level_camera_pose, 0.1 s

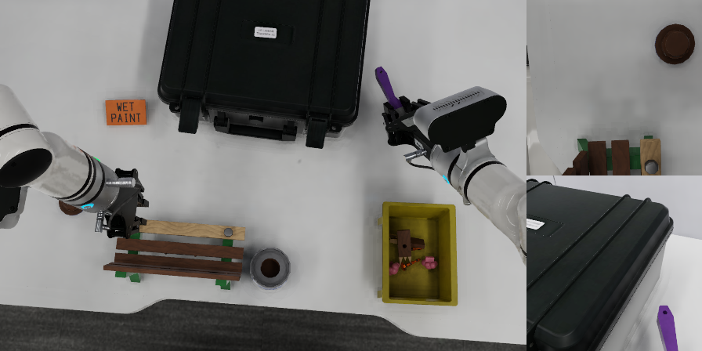R 191 896 312, -31 68 66, 92 4 38, 20. L -168 887 163, 18 98 -2, 8 0 100, 20. Camera 975, 0 97 23, 100 0 0
R548724328469568566592504538020 L458722291518598498508500600020

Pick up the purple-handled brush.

R550711320453565560579501561000 L458722291518598498508500600021
